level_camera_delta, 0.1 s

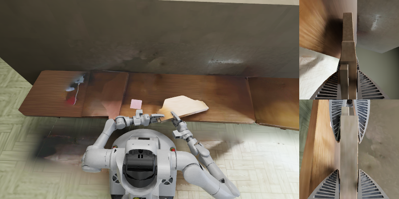R 210 1242 505, -45 21 87, 11 -95 29, 45. L 127 1221 471, 96 19 19, 13 -94 30, 40. Camera 1349, 2 89 46, 100 -2 0

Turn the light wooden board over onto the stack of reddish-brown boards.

R501492507500503503455 L500492508501501504460
